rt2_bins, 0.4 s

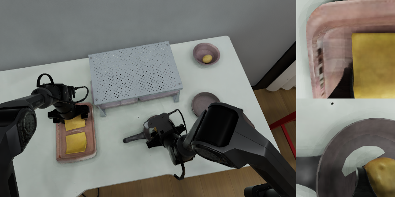R 305 -65 28, 58 11 -80, 27 -96 6, 41. L 413 253 20, 0 0 -100, -1 -100 0, 75. Camera 63 28 859, 41 -8 -91, -19 -98 0

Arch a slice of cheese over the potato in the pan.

0 128 129 128 128 129 128 115 128 128 128 128 128 128 76
